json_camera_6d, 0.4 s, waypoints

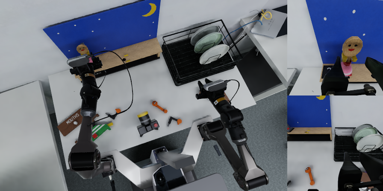R 288 -64 861, -28 -67 68, 94 -32 7, 29. L -277 -182 843, -29 -77 57, 95 -29 8, 64. Camera 1080, 0 -28 -96
{"right": {"position": [0.288, -0.064, 0.861], "rotation": [-0.170, -0.667, -0.726, 0.945, -0.320, 0.072], "gripper": 0.029}, "left": {"position": [-0.277, -0.182, 0.843], "rotation": [-0.105, -0.563, -0.820, 0.952, -0.295, 0.081], "gripper": 0.064}}

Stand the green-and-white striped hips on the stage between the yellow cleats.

{"right": {"position": [0.288, -0.064, 0.862], "rotation": [-0.171, -0.666, -0.726, 0.944, -0.321, 0.072], "gripper": 0.030}, "left": {"position": [-0.275, -0.123, 0.873], "rotation": [-0.004, -0.755, -0.656, 0.975, -0.149, 0.165], "gripper": 0.065}}
